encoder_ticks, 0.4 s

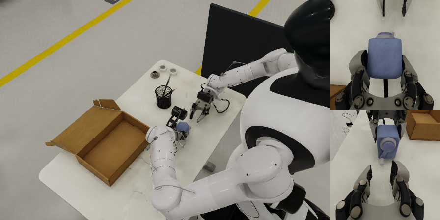R joints -53 -44 16 -69 -73 -46 -40, 376 -112 54, 1 97 -25, 100 -2 -1, 39. L joints 37 -55 -8 -85 43 -37 -21, 394 -9 54, -1 -74 -67, -100 0 0, 62. Camera 47 666 1126, 35 -54 -77, -84 -54 0
1446,1551,2235,1258,1213,1522,1588,39,2474,1426,1958,1086,2535,1632,1810,62

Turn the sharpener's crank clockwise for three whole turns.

1481,1556,2175,1260,1242,1543,1578,38,2463,1435,1951,1064,2515,1635,1790,20
